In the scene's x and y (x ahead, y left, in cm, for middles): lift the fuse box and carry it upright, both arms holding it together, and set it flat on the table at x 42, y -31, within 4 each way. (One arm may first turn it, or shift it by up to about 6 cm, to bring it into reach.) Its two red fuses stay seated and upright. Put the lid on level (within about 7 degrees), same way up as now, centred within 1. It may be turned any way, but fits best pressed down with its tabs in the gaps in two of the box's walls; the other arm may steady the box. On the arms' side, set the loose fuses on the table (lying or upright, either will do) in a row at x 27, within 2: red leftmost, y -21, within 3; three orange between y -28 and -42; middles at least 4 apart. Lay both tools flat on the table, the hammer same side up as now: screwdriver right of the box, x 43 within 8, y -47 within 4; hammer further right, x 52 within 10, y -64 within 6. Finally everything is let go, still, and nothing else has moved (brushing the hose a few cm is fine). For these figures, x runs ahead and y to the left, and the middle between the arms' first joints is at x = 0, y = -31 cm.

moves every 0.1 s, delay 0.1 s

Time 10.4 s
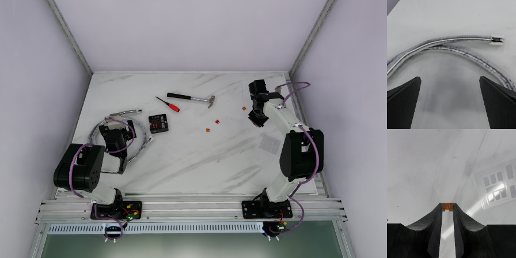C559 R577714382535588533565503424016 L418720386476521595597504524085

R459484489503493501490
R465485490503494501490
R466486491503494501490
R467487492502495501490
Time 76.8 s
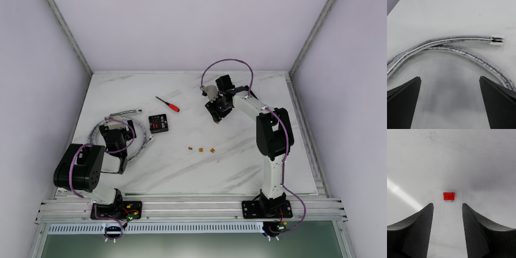C559 R534727400468590530571501571042 L418720386476521595597504524085

R500513502
R500511501
R500511501
R500511500
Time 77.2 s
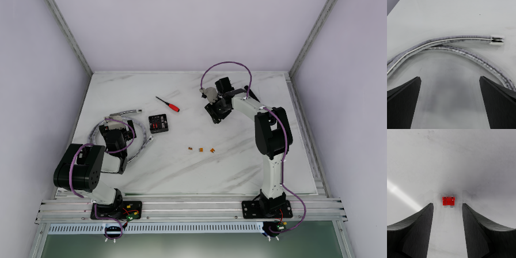C559 R533731401468590530570501571042 L418720386476521595597504524085

R501511500
R501508500
R501506500
R500503500
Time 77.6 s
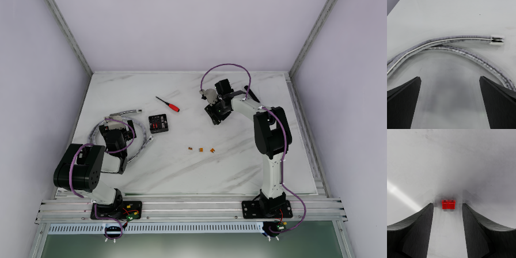C559 R533733401468590530570501571042 L418720386476521595597504524085

R501502500
R501502499
R501502499
R501502499
R501503499
R501502499
R501502499
R501502499
R501502499
R501502499
R501502499
